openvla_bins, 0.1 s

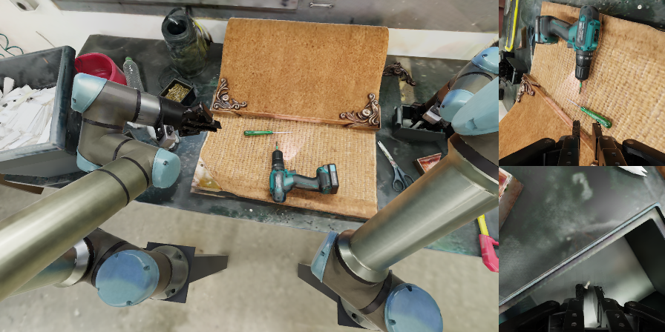R 625 -149 828, 6 35 93, -70 -65 29, 14. L -102 -116 640, 72 9 68, -65 43 63, 15. Camera 767, -6 -37 -93

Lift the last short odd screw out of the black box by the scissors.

128 128 128 128 128 128 42 128 128 128 128 128 128 45
